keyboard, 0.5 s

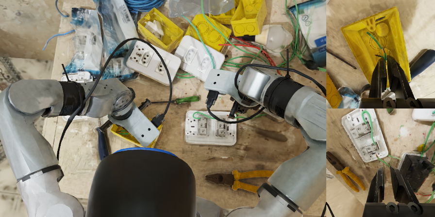R 174 791 250, 0 100 -1, 41 1 91, 12. L -75 851 217, 12 98 -13, -70 -1 -72, 2. Camera 883, 0 95 30, 100 0 0

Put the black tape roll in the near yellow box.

R> x1 L> d1 z15
